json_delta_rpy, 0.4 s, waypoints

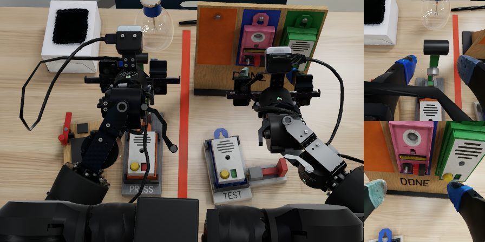R 391 -163 196, 87 2 -49, 3 -100 3, 72. L 389 87 219, 78 1 -62, 1 -100 1, 49. Camera -99 -8 1012, 42 1 -91, 2 -100 0

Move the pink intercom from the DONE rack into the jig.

{"right": {"position": {"x": 40.1, "y": 13.7, "z": 5.7}, "rotation": {"roll": 1.2, "pitch": -4.4, "yaw": -2.7}, "grip": 0.80}, "left": {"position": {"x": -2.6, "y": 0.3, "z": -2.5}, "rotation": {"roll": 0.4, "pitch": 1.3, "yaw": -0.1}, "grip": 0.55}}
